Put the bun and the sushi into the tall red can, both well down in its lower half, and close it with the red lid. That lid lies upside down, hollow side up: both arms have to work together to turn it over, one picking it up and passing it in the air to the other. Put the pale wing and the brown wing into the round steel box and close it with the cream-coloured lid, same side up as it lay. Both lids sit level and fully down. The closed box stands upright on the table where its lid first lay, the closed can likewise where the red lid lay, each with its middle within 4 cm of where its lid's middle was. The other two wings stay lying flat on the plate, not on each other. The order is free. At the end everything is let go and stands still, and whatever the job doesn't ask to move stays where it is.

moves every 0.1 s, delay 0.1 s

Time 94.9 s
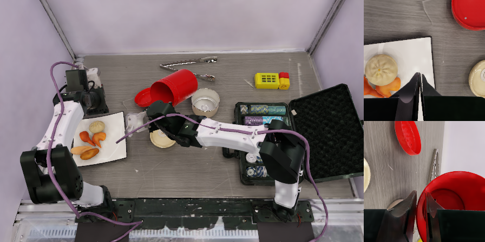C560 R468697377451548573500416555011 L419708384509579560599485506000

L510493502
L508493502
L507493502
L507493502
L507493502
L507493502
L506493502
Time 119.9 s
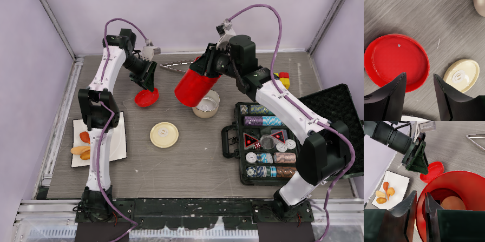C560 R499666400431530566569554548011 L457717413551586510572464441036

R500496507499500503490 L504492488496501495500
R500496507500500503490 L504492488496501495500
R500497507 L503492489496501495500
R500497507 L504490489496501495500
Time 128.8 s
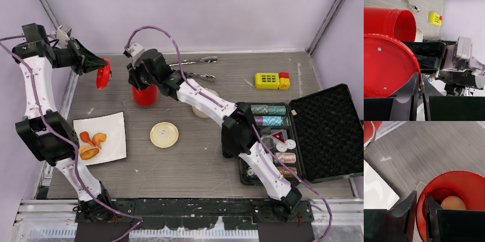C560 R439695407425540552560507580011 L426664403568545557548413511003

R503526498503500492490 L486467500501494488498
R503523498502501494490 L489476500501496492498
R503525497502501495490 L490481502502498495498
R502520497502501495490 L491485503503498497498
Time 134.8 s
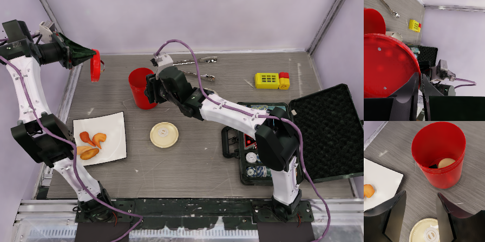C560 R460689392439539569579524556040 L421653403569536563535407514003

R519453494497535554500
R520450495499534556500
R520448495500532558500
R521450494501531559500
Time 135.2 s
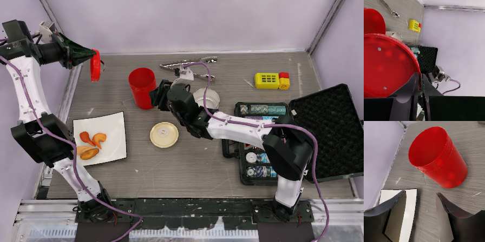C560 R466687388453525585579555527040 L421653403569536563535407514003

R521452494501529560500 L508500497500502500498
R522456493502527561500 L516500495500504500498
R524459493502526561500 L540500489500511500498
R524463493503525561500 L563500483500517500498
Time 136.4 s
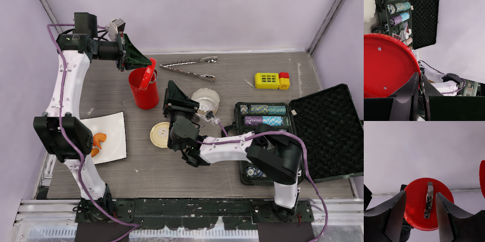C560 R483670381508493599473596509040 L468655391590536525538407498003

R495500499500501507500 L517495494501504500498
R493502499500500504500 L511497497
R492503499 L507497498
R491503499 L505498499
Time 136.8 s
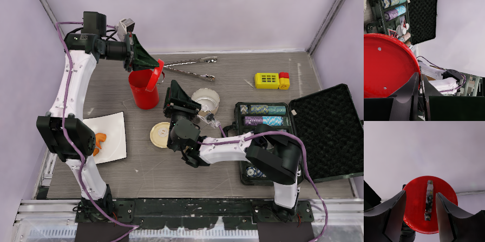C560 R485669381512493599467594511040 L473654389591536521537407496003

R490502500 L505498499
R490502500 L505498499
R490502500 L504498499
R490502500 L504499499
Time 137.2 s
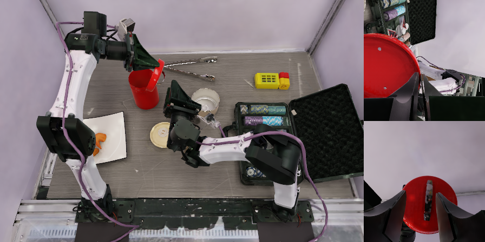C560 R485669381512493599467594511040 L473654389591536521537407496003

R490502500 L504499499
R490502500 L504499499
R491501500 L504499499
R493500500 L504499499
R496499500 L504499499
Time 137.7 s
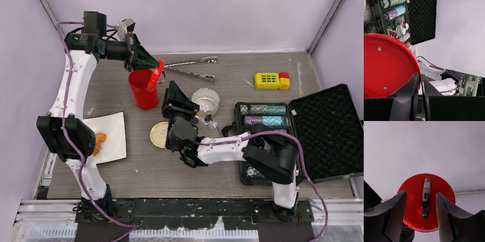C560 R483670381511493599466593511040 L474654389591536521537407496003

R497500500 L504499499
R498501500 L503499500
R497501500 L502499500
R497501500 L502499500
R498500500 L502499500
R497501500 L502499500
R498500500 L502499500
R498501500 L502499500
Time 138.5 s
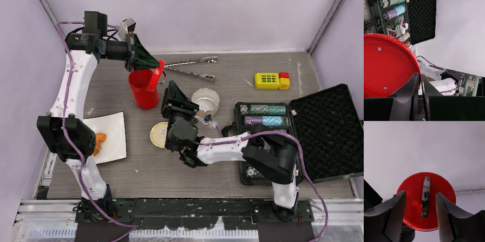C560 R483670381511493599465593511040 L474653389591535521537407496003

R498500500
R498500500
R498500500
R498500500
R498500500
R498500500
R497500503499499499500
R496500505498498500500
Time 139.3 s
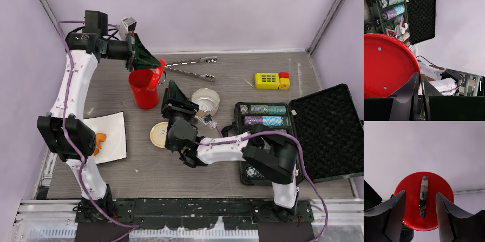C560 R483670381511493599466593511040 L475653389591535520537407495003

R495499511497498501500
R495499516496497501500
R495497518497497502500
R495496519497498501500
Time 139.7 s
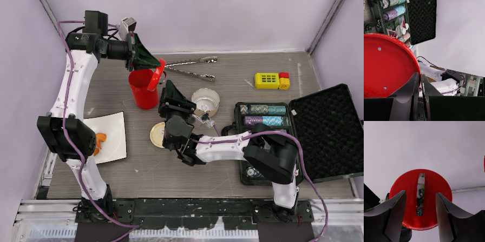C560 R480670382509496599465593507040 L474653389591536521537407495003

R497496517
R497497515
R497500512
R498503512
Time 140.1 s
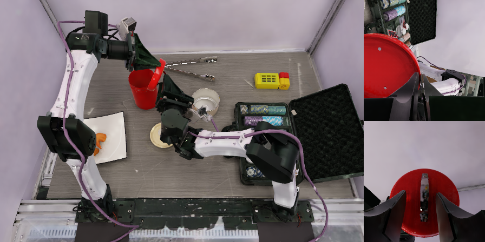C560 R478668385508497600463593506040 L475653389591536521538407495003

R499504511
R501503510
R502501509
R503501509
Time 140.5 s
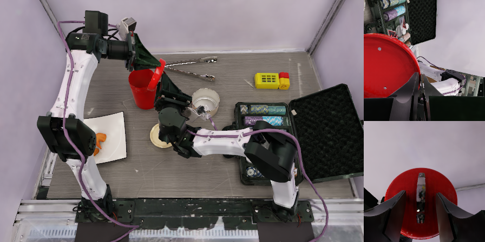C560 R477668386508498600464593505040 L475653389591536521538407495003

R503501508
R503501508
R503501507
R503501507
R503501507
R503501507
R503501507
R503501507
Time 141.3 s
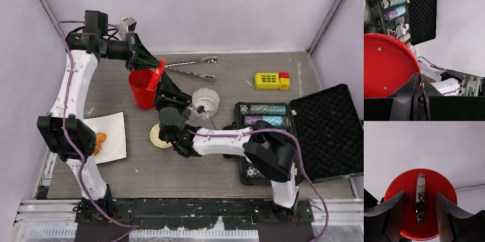C560 R477669387508498600464593505040 L474653389591536521538407495003

R502500505
hold
hold
hold
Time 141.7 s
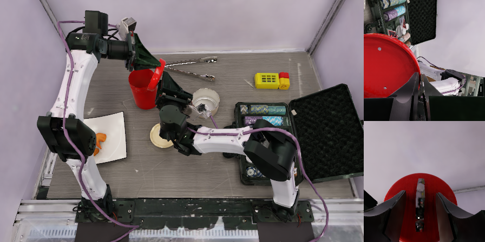C560 R478669389508498600464593505040 L474653389591536521538407495003

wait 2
R500500501500500500490
R501499503500500500490
R501500503500500500462
R501500503500500500469
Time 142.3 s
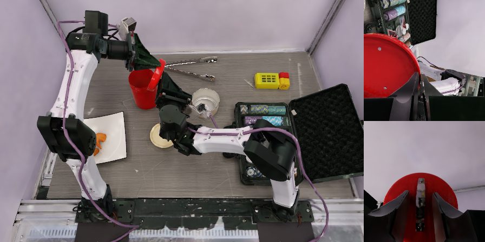C560 R478668389508498600464593505025 L474653389591536521538407495003

R501500502500500500481
R500501502500500500489
R500501502500500500489
R500500502500500500489
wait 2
L500500499500501500525
L500500499500501500525
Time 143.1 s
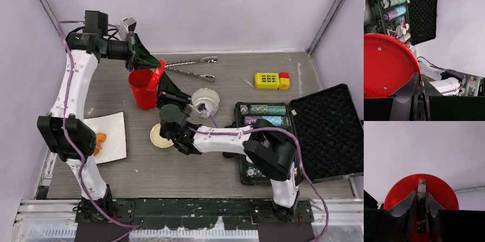C560 R478668389508498600464593505011 L474653389591536521538407495004

L500500499500501500522
R501498500
R501497499
R501497498
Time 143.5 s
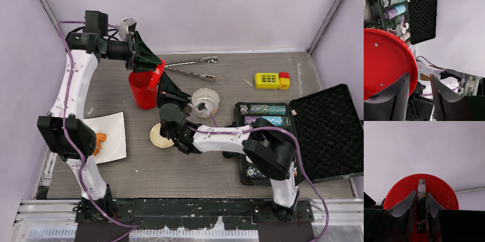C560 R478669390508498600465594504011 L474653389591536520538407497027

R501497498
R501497498
R501497498
R501497498
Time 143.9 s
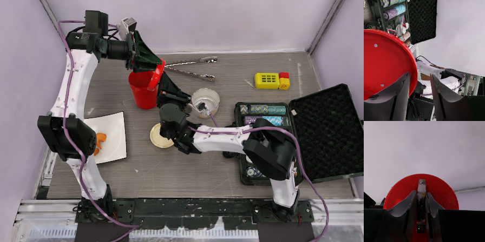C560 R478669390508498600465594504011 L474653389591536520538407495027

R501497498
R501497498 L496498501
R501497498 L492497502
R501498498 L480493505
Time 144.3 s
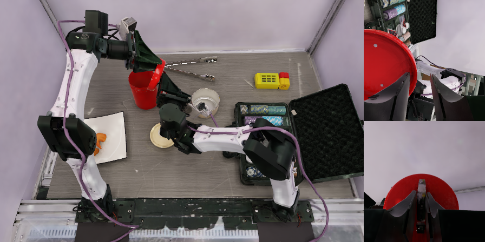C560 R478669390508498600465594504011 L474653389591536520538407495027

R501498499 L469491507
R500498500501499498490 L458499502503498505500
R500499501501498494490 L451511494505498509500
R497501502500493483490 L449534477510499518507
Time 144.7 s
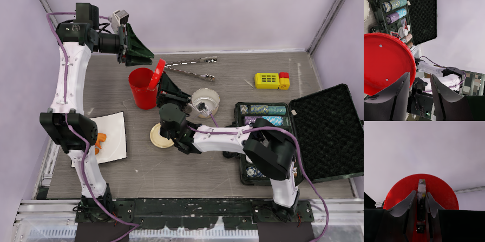C560 R478669390508498600465594504011 L467650392591536522539408490027

R495503504500489473490 L447549467517500525507
R494506507500485463490 L442563459522503533511
R494506507501483456490 L438563455527505539506
R492504506503481452490 L434563459529510542510
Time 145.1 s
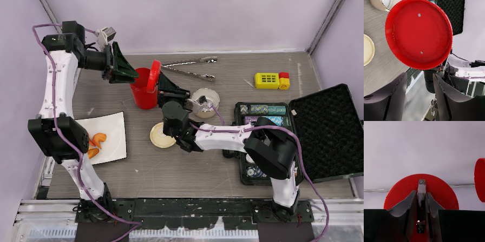C560 R475671392498498600487599501011 L453665382583550525554418481037

R491504504504479449490 L432569462526513544506
R489508503506478448490 L430574465522517545509
R489509503507478448490 L428577466518520546505
R488507503510477449490 L428575465514524545505
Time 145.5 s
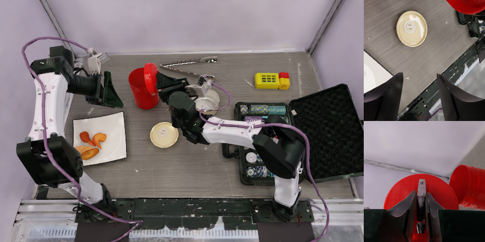C560 R472674396480502598531595505012 L436683369565570529574448457047

R488502503512476450490 L427572464511527544500
R488495504516475453490 L429567464508529540500
R488494504518474455490 L432564465504529538500
R488496504520473456490 L440553469502527532500
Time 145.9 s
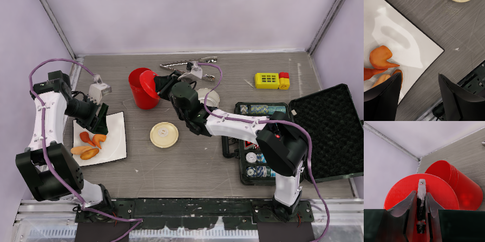C560 R469678398461509592567571522012 L419704358545587522573479435050

R487499504521473457490 L448545473500524528500
R487502504521474460490 L459532480499519521500
R487507505521475462490 L467524483499514517500
R489513505518478468490 L476515486498509513500
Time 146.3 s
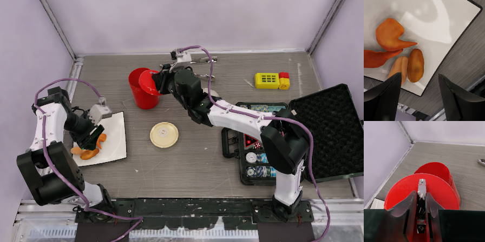C560 R466676399445511583579540546012 L407716352531594515560493421050

R491515504515481472490 L482512486497505510500
R493511503512485480490 L487509486497502507500
R494505503511488485490 L490507486497500505500
R495500503508492491490 L492507485496499504500
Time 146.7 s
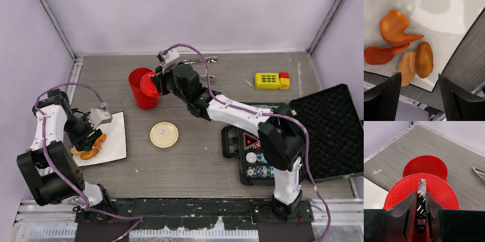C560 R463681400433518572574509566012 L403719352525596515552499415050

R497498504507495494490 L493506486496498504500
R498498505505497497490 L494506486496498504500
R499497505504498499490 L494506485496497503500
R499497506503499500490 L494505485496497503500
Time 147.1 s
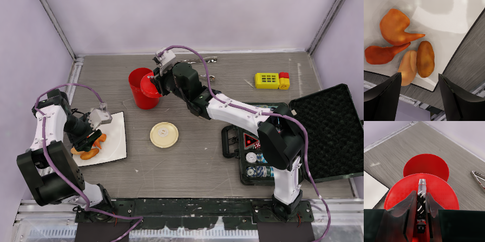C560 R463682399430520569571502571012 L402719352525596515551500414050

R499497506 L495506485496497503500
R499497506 L495505485496497503500
R499497505 L495505485496497503500
R499497505 L495505485496497503500
R499496505 L495505485496497503500
